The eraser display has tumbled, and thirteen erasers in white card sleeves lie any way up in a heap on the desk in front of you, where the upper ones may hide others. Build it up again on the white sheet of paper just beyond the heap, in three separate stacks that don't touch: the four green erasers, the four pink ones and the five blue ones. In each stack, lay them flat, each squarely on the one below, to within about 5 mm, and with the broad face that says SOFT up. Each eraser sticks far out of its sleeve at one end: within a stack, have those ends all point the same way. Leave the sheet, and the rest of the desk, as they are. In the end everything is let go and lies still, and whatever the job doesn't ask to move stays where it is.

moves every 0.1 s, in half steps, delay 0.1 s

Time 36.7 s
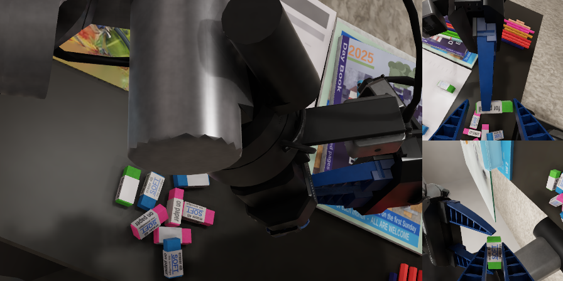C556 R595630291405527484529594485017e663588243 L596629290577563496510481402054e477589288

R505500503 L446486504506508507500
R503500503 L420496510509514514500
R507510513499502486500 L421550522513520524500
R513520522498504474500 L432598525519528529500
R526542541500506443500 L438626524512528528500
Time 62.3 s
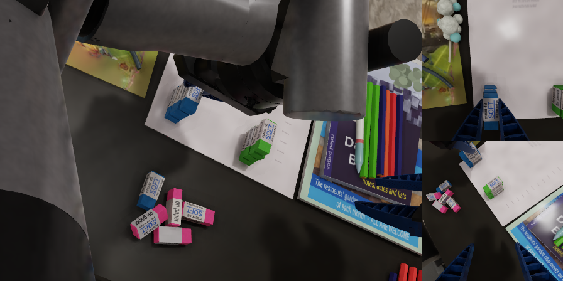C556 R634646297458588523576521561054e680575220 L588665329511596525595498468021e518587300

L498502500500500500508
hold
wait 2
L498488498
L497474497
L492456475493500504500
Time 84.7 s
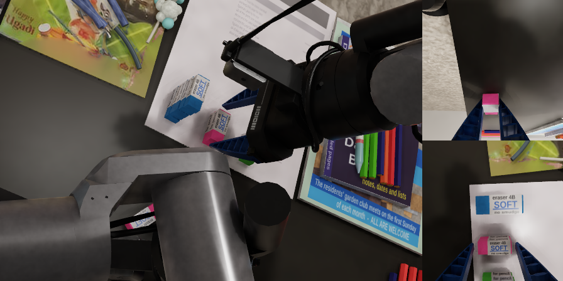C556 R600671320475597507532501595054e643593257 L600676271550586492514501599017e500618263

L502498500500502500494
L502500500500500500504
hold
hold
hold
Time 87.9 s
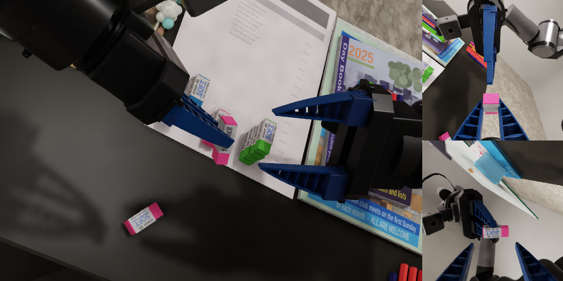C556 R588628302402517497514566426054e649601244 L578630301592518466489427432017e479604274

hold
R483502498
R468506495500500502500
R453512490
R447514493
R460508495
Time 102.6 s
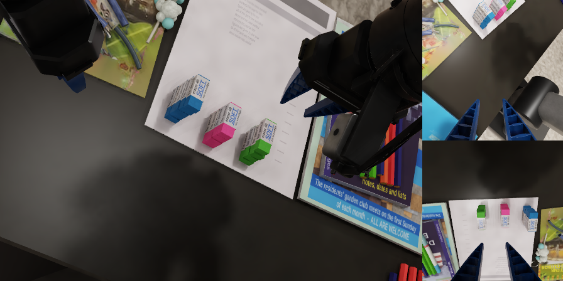C556 R606641318500600501405500532028e641584264 L541636312555583490544461419028e457576276

hold
hold
hold
hold
hold
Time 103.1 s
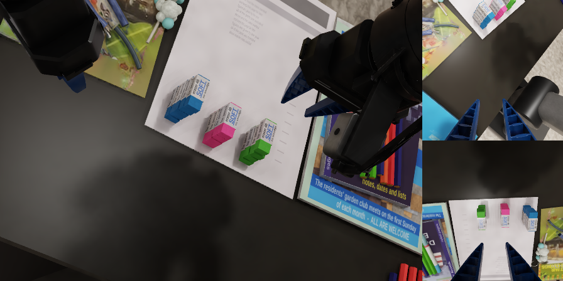C556 R606640318500600501405500532028e641584264 L541636312555583490544461419028e457576276

hold
hold
hold
hold
hold
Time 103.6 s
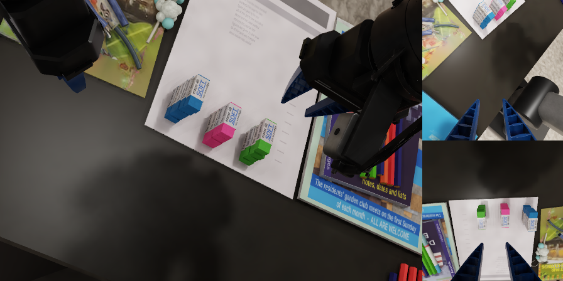C556 R606640318500600501405500532028e641584264 L541636312555583490544461419028e457576276

done
